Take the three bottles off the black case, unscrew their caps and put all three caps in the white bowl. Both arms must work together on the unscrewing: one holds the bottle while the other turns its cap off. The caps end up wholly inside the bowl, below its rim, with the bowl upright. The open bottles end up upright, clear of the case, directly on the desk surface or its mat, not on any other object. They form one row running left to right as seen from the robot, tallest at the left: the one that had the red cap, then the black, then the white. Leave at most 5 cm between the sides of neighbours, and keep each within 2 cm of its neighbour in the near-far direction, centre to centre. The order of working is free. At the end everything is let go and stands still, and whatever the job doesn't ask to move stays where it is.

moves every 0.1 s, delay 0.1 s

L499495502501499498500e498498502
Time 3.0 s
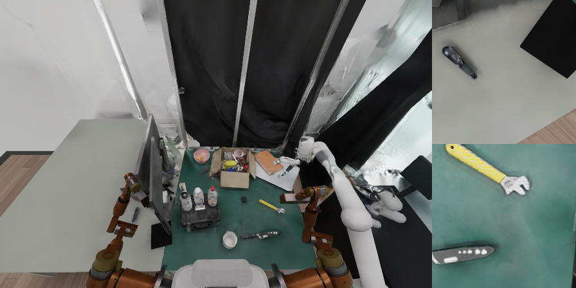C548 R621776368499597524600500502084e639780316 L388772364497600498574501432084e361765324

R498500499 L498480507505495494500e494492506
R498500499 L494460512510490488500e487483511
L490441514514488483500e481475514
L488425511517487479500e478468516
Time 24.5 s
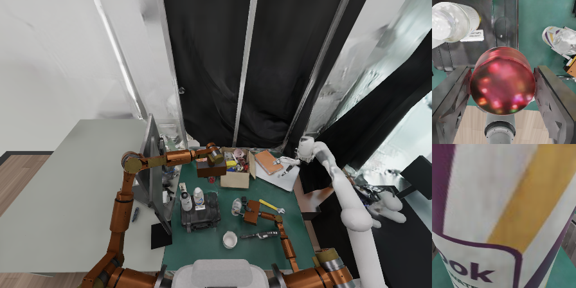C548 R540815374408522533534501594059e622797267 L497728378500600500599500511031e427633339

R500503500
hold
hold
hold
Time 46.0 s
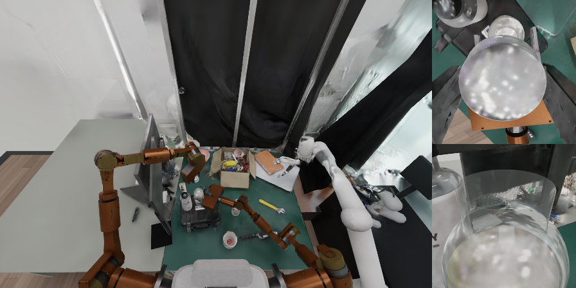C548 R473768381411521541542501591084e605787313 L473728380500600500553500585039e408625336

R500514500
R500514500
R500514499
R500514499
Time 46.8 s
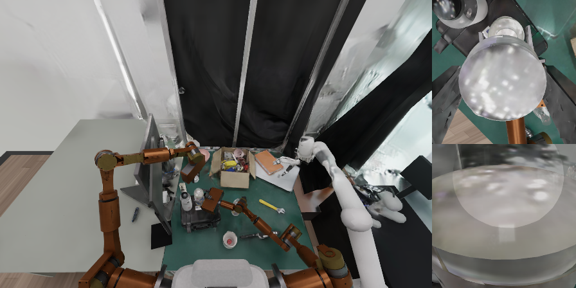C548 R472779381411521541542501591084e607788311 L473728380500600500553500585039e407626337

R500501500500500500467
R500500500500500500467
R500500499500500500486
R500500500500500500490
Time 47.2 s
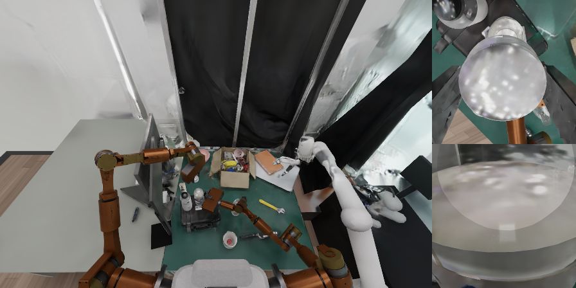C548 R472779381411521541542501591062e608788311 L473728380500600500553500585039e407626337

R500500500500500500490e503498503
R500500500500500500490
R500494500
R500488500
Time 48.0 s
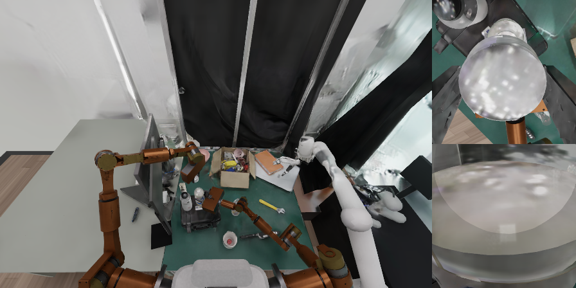C548 R473775381411523540542501591062e607788312 L473728380500600500553500585039e407627337

R500484500
R499485500
R499487500
R500488500
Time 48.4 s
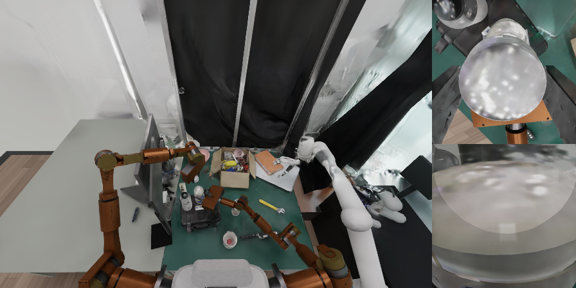C548 R473770381411523540542500591062e605787313 L473728380500600500553500585039e407627337

R500489500
R500489500
R500490500
R499491500
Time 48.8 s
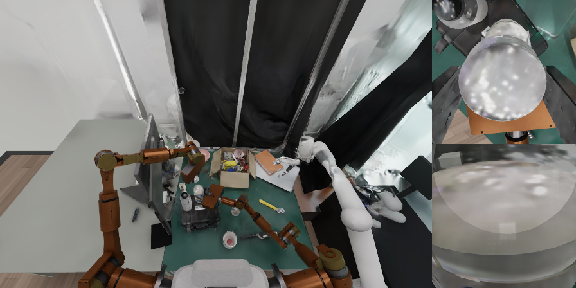C548 R473766381411523540542500591062e604786314 L473728380500600500553500585039e407627337

R499492500
R500493500
R500493501
R499494501
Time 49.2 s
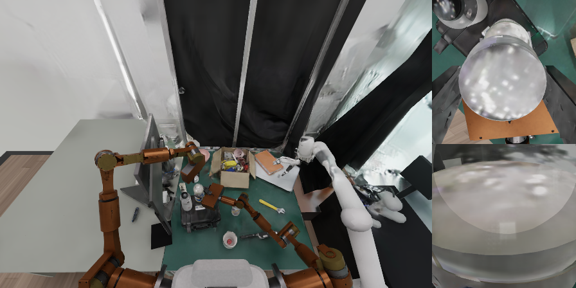C548 R473763381411523540542500591062e603786315 L473728380500600500553500585039e407627337

R500494500
R500495500e504496507
R499495500e503496507
R499495500
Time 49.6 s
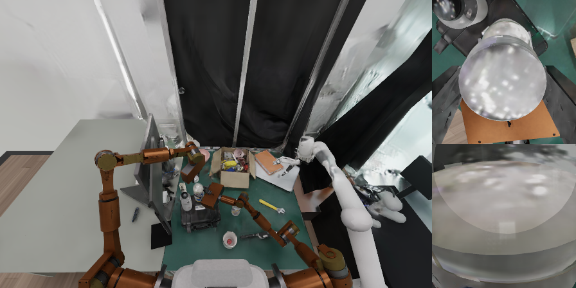C548 R473762381411523540542501591062e603785317 L473728380500600500553500585039e407627337

R500495500
R500496500
R500496500 Le497503503
R500496500 Le497503503
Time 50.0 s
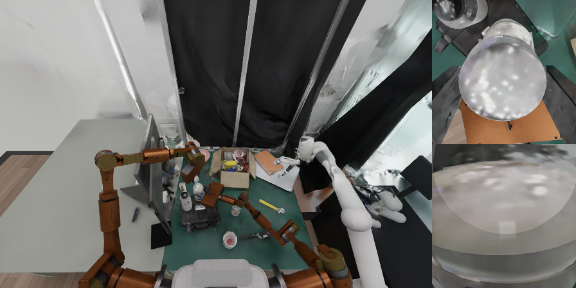C548 R473761381411523540542500591062e603785317 L473728380500600500553500585039e407627337

R500496500
R500496500
R499496500
R499496500
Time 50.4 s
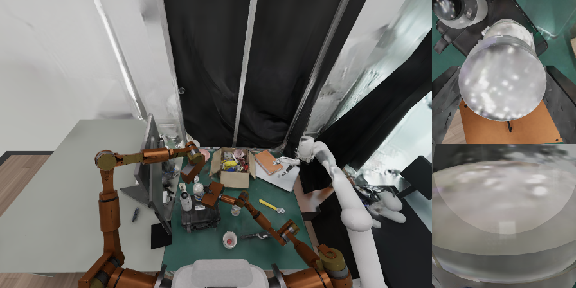C548 R473760381411523541542500591062e603784318 L473728380500600500553500585039e406627338

R500496500
R500496500
R500497500
R500498501e503497506
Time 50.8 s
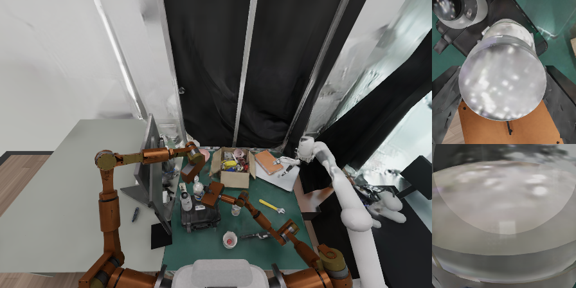C548 R473759381411523540542500591062e603784318 L473728380500600500553500585039e406627338

R499498500e503497505
R500498500
hold
hold
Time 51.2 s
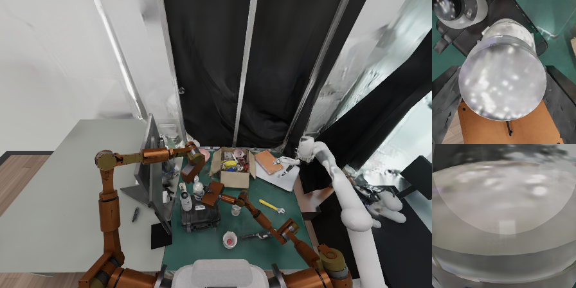C548 R473758381411523541542500591061e603784319 L473728380500600500553500585039e406627338

hold
hold
hold
hold
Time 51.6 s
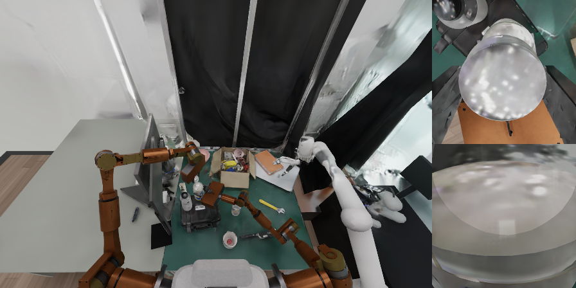C548 R473758381411522541542501591061e604784318 L473728380500600500553500585039e406627338

R502500501e500502497
R510499504499501502490e499506488
R521498507498503504490e500513476
R535500512498505505490e499518464
R548504516498506506490e499520454
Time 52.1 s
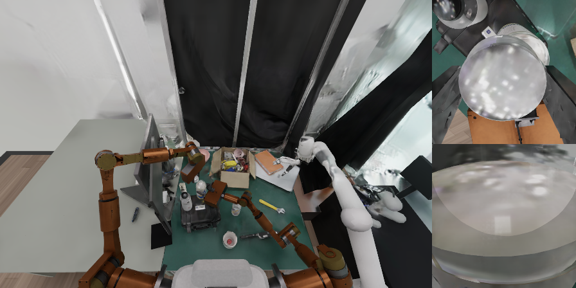C548 R481756384412518544545504589061e603788309 L473728380500600500553500585039e406627338

R562513519497508506490e499520446
R576521520497511505490e499518440
R590528520497514504490e498515436
R601537515498515502490e498511433
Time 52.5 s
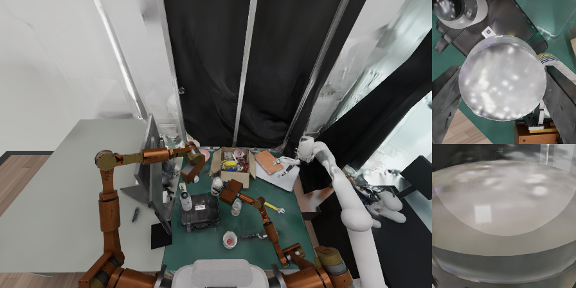C548 R513763394419513557558509581061e603795286 L473728380500600500553500585039e406627338

R608544506499516500490e498506434
R611548496499517498490e498502435
R605550486498516495490e499498441
R595546479498515493490e499496449
